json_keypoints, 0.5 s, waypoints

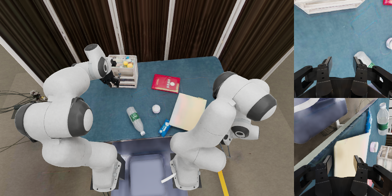R 215 -393 34, 30 77 -56, 21 52 83, 44. L 462 200 228, -4 -16 -99, -23 -96 16, 42. Camera -164 -34 1118, 51 1 -86, -2 -100 -2
{"right": {"points": [179.7, -485.3, 101.5, 208.9, -409.1, 7.9, 222.1, -376.0, 60.7]}, "left": {"points": [466.9, 219.3, 346.4, 454.7, 170.7, 233.1, 468.8, 229.9, 223.0]}}

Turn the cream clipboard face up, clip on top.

{"right": {"points": [182.3, -479.3, 101.2, 211.3, -403.1, 7.6, 224.5, -370.0, 60.2]}, "left": {"points": [466.9, 219.2, 346.5, 454.6, 170.4, 233.3, 468.8, 230.0, 223.1]}}
